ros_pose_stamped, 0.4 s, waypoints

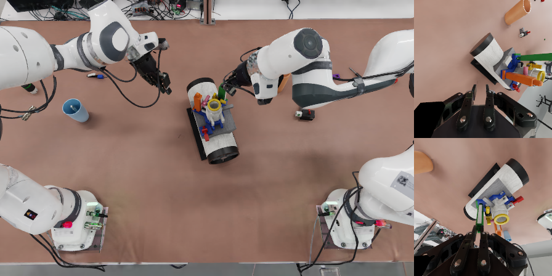R 382 -50 312, 26 46 -85, -88 48 0, 12. L 415 172 224, -23 -41 -88, -43 -77 47, 25. Camera -87 14 1038, 35 0 -94, -1 -100 0
right_pose: {position: {x: 0.3823, y: -0.0497, z: 0.3121}, orientation: {x: -0.489, y: 0.828, z: 0.140, w: 0.237}}
right_gripper: {position: 0.0118}
left_pose: {position: {x: 0.4148, y: 0.1719, z: 0.2237}, orientation: {x: 0.938, y: -0.246, z: -0.061, w: 0.236}}
left_gripper: {position: 0.0246}

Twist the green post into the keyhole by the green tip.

right_pose: {position: {x: 0.3809, y: -0.0497, z: 0.3078}, orientation: {x: -0.491, y: 0.826, z: 0.140, w: 0.239}}
right_gripper: {position: 0.0002}
left_pose: {position: {x: 0.4146, y: 0.1720, z: 0.2234}, orientation: {x: 0.938, y: -0.246, z: -0.062, w: 0.236}}
left_gripper: {position: 0.0249}
